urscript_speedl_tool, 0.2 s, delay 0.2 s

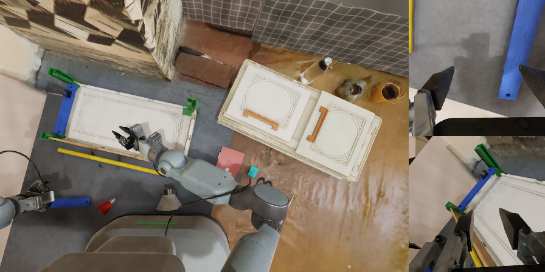R -369 915 105, -82 36 44, 56 60 57, 35. L -697 1013 -159, -10 99 7, 15 9 -98, 84. Camera 1137, -2 100 9, 100 2 0

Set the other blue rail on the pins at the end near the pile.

speedl(in_tool([0.000, 0.000, 0.000, 0.00, 0.00, 0.00]), a=5) # right
rq_move(166) # right
speedl(in_tool([-0.010, 0.072, 0.021, -0.06, -0.08, 0.12]), a=5) # left
rq_move(44) # left
